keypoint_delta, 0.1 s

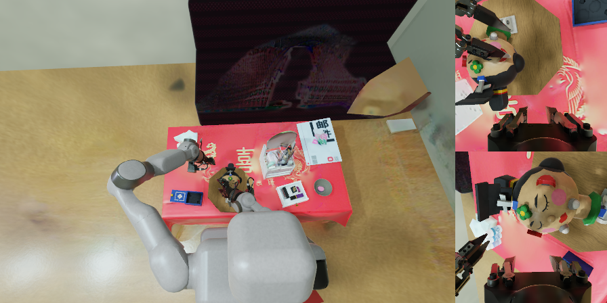R -76 1296 378, -50 69 52, 15 66 -74, 57. L -111 1285 496, 32 94 13, -94 29 20, 29. Camera 1491, -2 91 41, 100 2 0

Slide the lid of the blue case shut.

R496501498487489499504505498 L466500492499498503491502504
